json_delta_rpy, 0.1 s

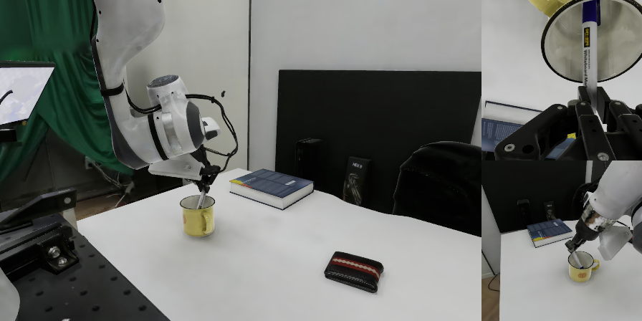R 569 385 114, 44 18 -88, -39 92 -1, 15. Camera 46 -265 441, 69 67 -28, 69 -72 0

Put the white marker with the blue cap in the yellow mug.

{"arm": {"position": {"x": -0.3, "y": -0.1, "z": 0.3}, "grip": 0.05}}
